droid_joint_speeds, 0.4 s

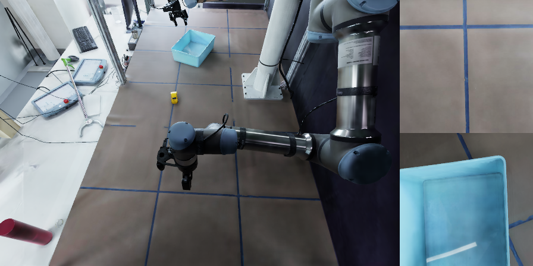R joints 67 -58 89 -116 143 -46, 586 -414 213, -28 13 -95, 86 -41 -30, 88. L joints -90 -84 -101 -82 -139 4, 441 801 235, -4 -4 -100, -5 -100 5, 87. Camera 388 1143 1012, 2 -58 -81, -100 -4 0

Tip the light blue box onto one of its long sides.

[0.00, -0.01, 0.01, 0.02, 0.00, 0.02, 0.00, 0.00, 0.00, 0.00, 0.00, 0.00, 0.00, 0.00]
